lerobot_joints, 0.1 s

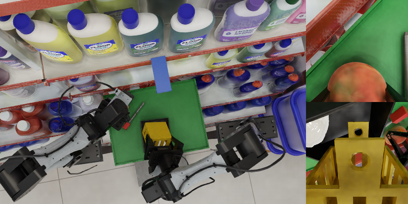R joints 112 107 68 -64 51 -47, 13 2 81, 77 16 -61, 8 94 34, 74. L joints -59 65 18 -16 -8 -15, 140 122 6, 36 -33 -87, -68 -74 0, 48. Camera -4 23 1370, 11 -1 -99, -13 -99 0
{"right_j1.pos": 112.3, "right_j2.pos": 107.5, "right_j3.pos": 67.7, "right_j4.pos": -63.8, "right_j5.pos": 50.7, "right_j6.pos": -47.1, "right_grip.pos": 75, "left_j1.pos": -59.2, "left_j2.pos": 64.6, "left_j3.pos": 18.4, "left_j4.pos": -15.6, "left_j5.pos": -8.0, "left_j6.pos": -14.6, "left_grip.pos": 48}

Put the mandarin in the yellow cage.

{"right_j1.pos": 112.3, "right_j2.pos": 107.5, "right_j3.pos": 67.7, "right_j4.pos": -63.8, "right_j5.pos": 50.7, "right_j6.pos": -47.1, "right_grip.pos": 33, "left_j1.pos": -59.2, "left_j2.pos": 63.0, "left_j3.pos": 19.8, "left_j4.pos": -18.3, "left_j5.pos": -8.0, "left_j6.pos": -14.6, "left_grip.pos": 44}
